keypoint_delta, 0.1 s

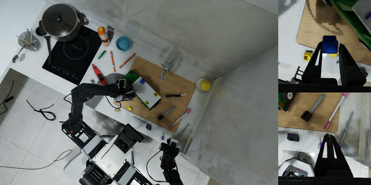R 197 1257 -91, 25 70 66, 93 0 -36, 0. L -88 1333 196, 13 97 18, 99 -12 -8, 24. Camera 1458, 1 99 16, 100 -1 0

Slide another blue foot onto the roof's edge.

R500500500 L506488500484501504532495506
